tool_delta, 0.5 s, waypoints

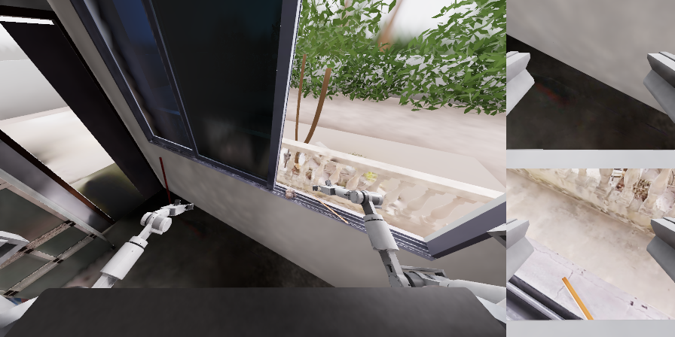R 452 728 650, 1 65 76, 100 -4 2, 74. L -465 823 570, 1 71 70, 100 0 -2, 74. Base. Camera 859, 0 65 76, 100 1 0

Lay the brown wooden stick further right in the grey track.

R469477510511483483500 L500500500 B500500500
